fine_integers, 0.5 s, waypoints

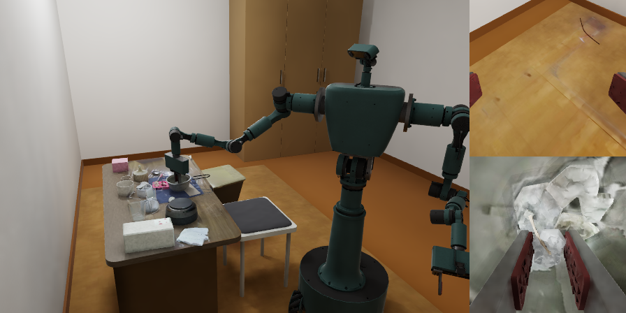R 320 -855 50, -4 -3 -100, 28 96 -4, 19. L 607 418 21, 81 3 -59, 2 -100 -2, 86. Base. Head -45 39. Camera 1736 186 822, -84 -42 -34, -44 90 0
31960,-85543,5007,-4448,-30715,485,1919,60650,41821,2080,-27749,-71,-14082,8600,0,0,0,-7777,6790

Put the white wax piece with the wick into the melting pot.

31909,-85607,4549,-4448,-30715,485,1738,60669,41797,2082,-27733,-74,-14101,8600,0,0,5,-7768,6792
